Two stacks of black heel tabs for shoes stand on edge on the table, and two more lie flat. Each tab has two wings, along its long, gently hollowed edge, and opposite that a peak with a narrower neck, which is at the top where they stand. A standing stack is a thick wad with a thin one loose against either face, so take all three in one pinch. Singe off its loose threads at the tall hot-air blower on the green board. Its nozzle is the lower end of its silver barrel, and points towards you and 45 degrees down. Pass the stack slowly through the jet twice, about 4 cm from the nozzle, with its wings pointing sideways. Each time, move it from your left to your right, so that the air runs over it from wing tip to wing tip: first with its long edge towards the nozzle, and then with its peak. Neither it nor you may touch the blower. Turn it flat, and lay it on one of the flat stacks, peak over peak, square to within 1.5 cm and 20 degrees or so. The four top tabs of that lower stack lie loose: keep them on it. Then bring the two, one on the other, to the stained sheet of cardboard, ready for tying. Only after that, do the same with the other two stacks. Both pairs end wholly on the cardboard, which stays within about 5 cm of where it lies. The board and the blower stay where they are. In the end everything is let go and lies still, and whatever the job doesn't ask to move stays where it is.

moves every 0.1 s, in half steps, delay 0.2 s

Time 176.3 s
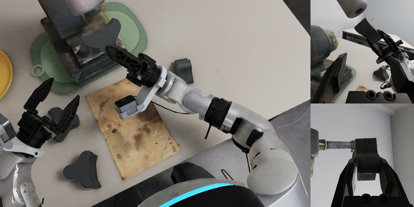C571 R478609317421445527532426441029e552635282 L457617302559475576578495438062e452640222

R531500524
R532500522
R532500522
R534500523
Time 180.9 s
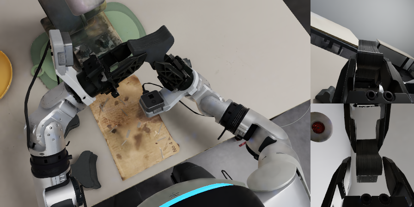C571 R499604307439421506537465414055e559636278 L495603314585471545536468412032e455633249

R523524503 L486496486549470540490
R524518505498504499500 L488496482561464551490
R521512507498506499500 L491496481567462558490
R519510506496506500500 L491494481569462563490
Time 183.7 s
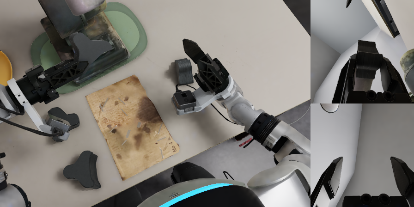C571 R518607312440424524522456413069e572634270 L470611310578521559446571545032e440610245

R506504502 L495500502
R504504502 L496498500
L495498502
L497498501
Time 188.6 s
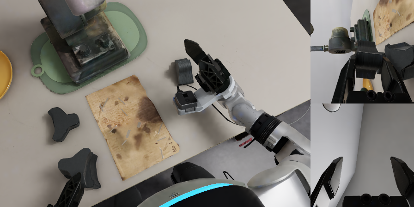C571 R518608312439424525521455413069e572634270 L461641261528528592490596474032e461615181

L506506492
L506506492
L506506492
L506506492
L505506493
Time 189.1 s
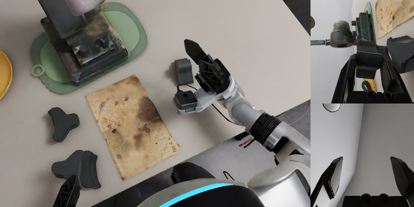C571 R518608312439424525521455413069e572634270 L460640261526528592490596473032e463614180

L504502495
L502502496
hold
hold
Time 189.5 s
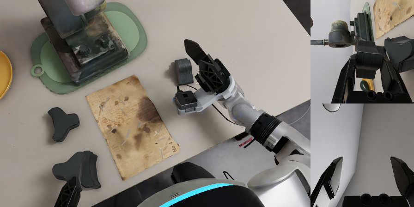C571 R518608312439424525521455413069e572634270 L460641260526530592491596472032e464614179

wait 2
L502510505
L506518511
L510530517
L509538519
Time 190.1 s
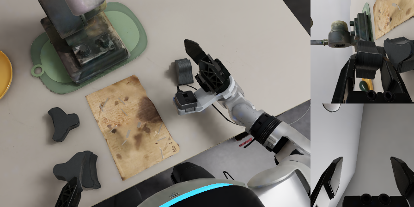C571 R518608312439424525521455413069e572634270 L461642261526528592492596473032e464615180

L507538514
L504536506
L502524501
L502512501
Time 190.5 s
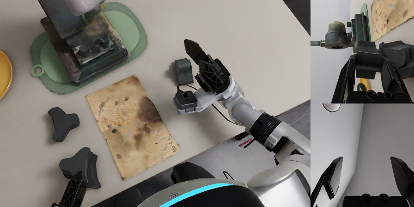C571 R518608312439424525521455413069e572634270 L462647263526529592492596472032e463620181

L504502502499502502514
hold
L503496503
L503494503501502503493
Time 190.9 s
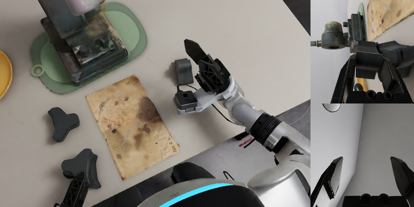C571 R518608312439424525521455413069e572634270 L462649263526530592492596471043e463620182

L500492504495502502500
L500490504490500504500
L500490504483500504509
L499488502482500506509
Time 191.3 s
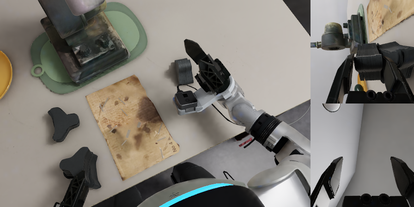C571 R518608312439424525521455413069e572634270 L462648264526533591491595469039e463619182

L498490499480500507510
L495492496480500507505
L495494491482500506505
L495494487487500505500
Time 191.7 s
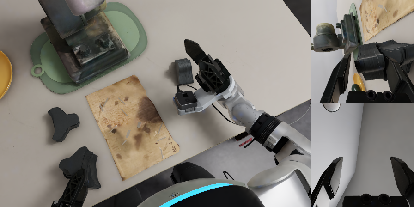C571 R518608312439424525521455413069e572634270 L463647263525546585487589456052e461614181

L493494480492500503500
L491496475
L491496470
L488498467
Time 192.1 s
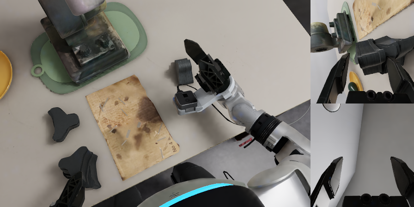C571 R518608312439424525521455413069e572634270 L462647260525550583487586452053e462611180

L489502465502492490500
L489506465503486477500
L490514468503472451500
L493520469502462432500
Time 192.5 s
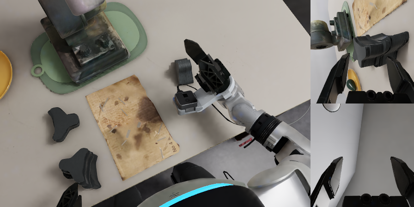C571 R518608312439424525521455413069e572634270 L459646254524548585493588453053e464609178

L498526473502454416500
L502528475502454412500
L506530481501452409500
L509530484501452409500
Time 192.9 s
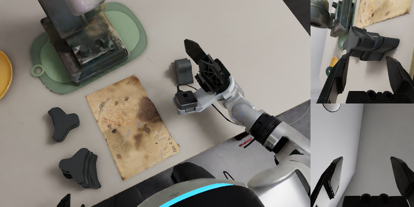C571 R518608312439424525521455413069e572634270 L457650249521536591542581459053e466609177

L514532488497448412500
L517532490497444414500e534514492
L524532495490440420500e547506487
L531528498486436423500
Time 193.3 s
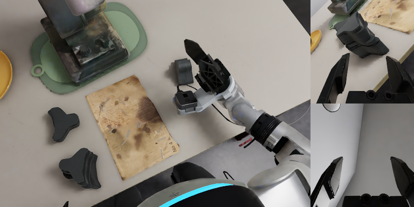C571 R518608312439424525521455413069e572634270 L457657247504527596590542485053e470612177

L535524504484442435500
L534518506482444445500
L530512506486462462500
L526508504487474473500
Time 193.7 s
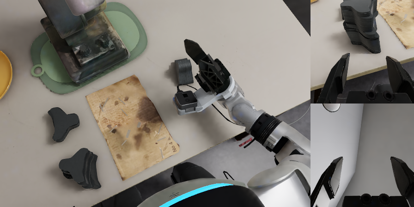C571 R518608312439424525521455413069e572634270 L460661246482536592598509516053e477612175

L519504501493490486500
L515502500497496492500
L511502500
L511500500
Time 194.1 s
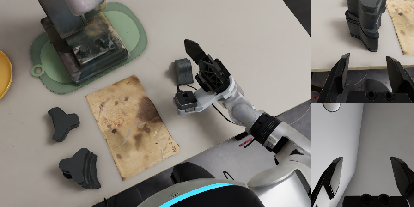C571 R518608312439424525521455413069e572634270 L462662246475542587596501527053e481611175

L511500500
L511500500
L508500501
L506498500
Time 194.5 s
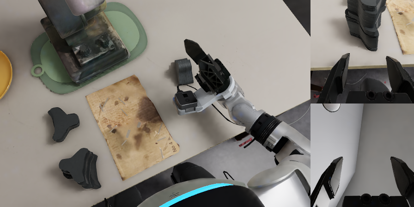C571 R518608312439424525521455413069e572634270 L463663246475543587596500527053e481611174

L504498502
hold
hold
hold
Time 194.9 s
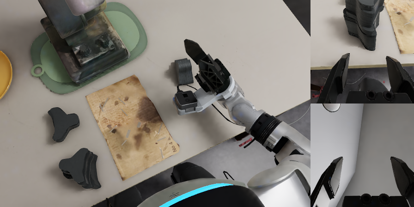C571 R518608312439424525521455413069e572634270 L463663246476543587596500527053e481612175

L495508513
L490516528
L484528545
L481534551
L484532545
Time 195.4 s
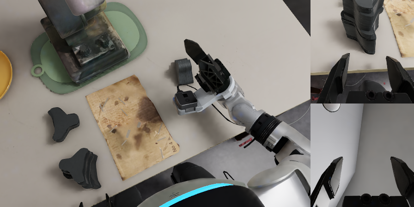C571 R518608312439424525521455413069e572634270 L462664251476541588597500526053e480617176

L486532533
L491520516496500498460
L496510505498500499460
L498504499498500499461
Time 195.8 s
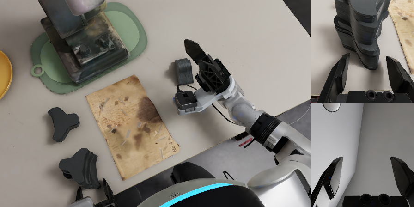C571 R518608312439424525521455413069e572634270 L459669258476542587596500526040e478625179

L497502501500500500473
L497502501500500500474
L497502501500500500475
hold
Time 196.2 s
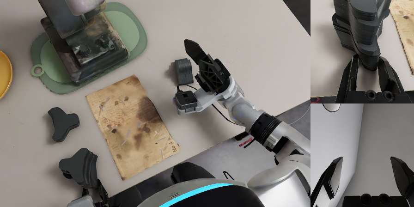C571 R518608312439424525521455413069e572634270 L460669258476543587596500526026e478625180

L499492502
L501480503498502499490
L505466513500518500490
L509454525502532501490
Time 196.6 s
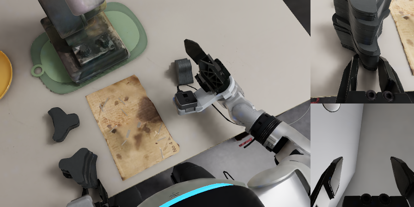C571 R518608312439424525521455413069e572634270 L460669258477544587597499526026e476625180

L513456557504554502490
L520466582504566500490
L524476603504564500490
L527484607501556498490
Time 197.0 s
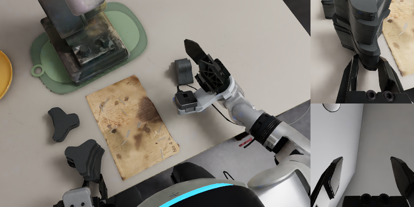C571 R518608312439424525521455413069e572634270 L463663267504544590600500496026e466625185

L527488608499538497490
L529492607494526498490
L526500595494510498490
L520508582494500498490
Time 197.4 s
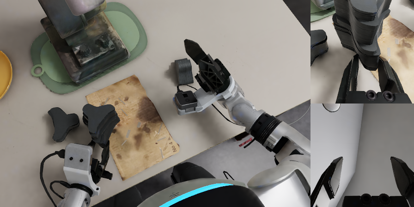C571 R518608312439424525521455413069e572634270 L468660289529542586595500468026e453634202

L507522551498494499490
L500524532
L492522518505496504490
L493514517507498503490
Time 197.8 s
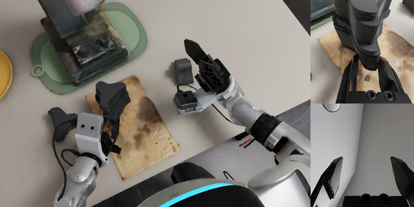C571 R518608312439424525521455413069e572634270 L471665298530546583595496468026e453640215

L494508515508500501490
L495504513508500501490
L494500510506498502490
L493498506
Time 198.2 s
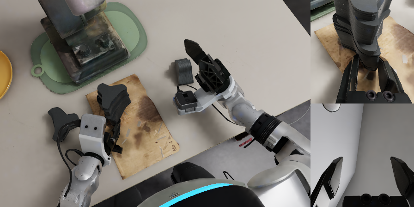C571 R518608312439424525521455413069e572634270 L471668299530544585595497468026e454641215

L494498504
L494496504
L494496504
L494496504
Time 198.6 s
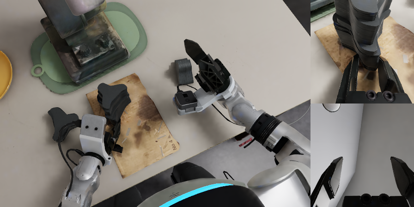C571 R518608312439424525521455413069e572634270 L471669300529544585595498469026e455641215

L494496504
L494496504
L494496504
L496496505
L497496503
L497498503
L498498504
